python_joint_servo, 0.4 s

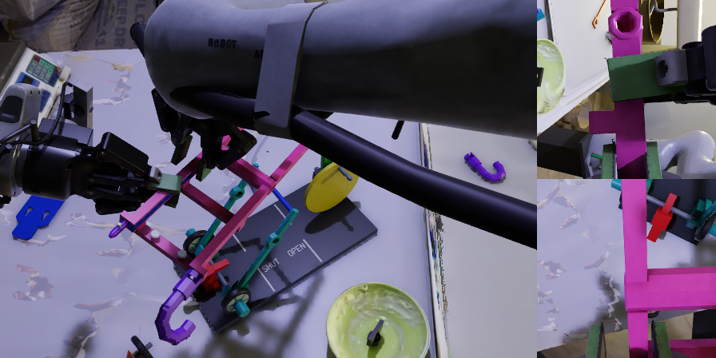R joints 10 12 37 -105 11 127 68, 430 199 328, -3 34 -94, -47 -84 -29, 32. L joints 31 -15 -6 -146 -61 86 47, 381 218 333, 4 -94 -35, 1 -35 94, 19. Camera -8 13 846, 62 13 -78, 9 -99 -9
right.servo_j([0.180, 0.202, 0.645, -1.836, 0.189, 2.214, 1.195])
right.gripper.move(0.032)
left.servo_j([0.543, -0.259, -0.113, -2.547, -1.067, 1.502, 0.828])
left.gripper.move(0.019)

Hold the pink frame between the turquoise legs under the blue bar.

right.servo_j([0.191, 0.180, 0.628, -1.859, 0.191, 2.222, 1.197])
right.gripper.move(0.033)
left.gripper.move(0.000)
